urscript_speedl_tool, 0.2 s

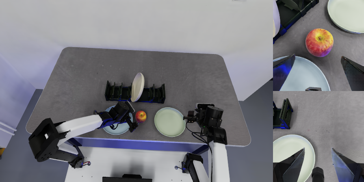R 326 743 341, 3 72 70, 100 1 -5, 50. L -7 831 352, 55 76 35, 54 0 -84, 85. Camera 913, 1 84 54, 100 -1 0

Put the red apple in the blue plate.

speedl(in_tool([0.000, 0.000, 0.000, 0.00, 0.00, 0.00]), a=5) # right
rq_move(108) # right
speedl(in_tool([0.023, 0.021, 0.022, 0.28, 0.02, -0.36]), a=5) # left
rq_move(1) # left
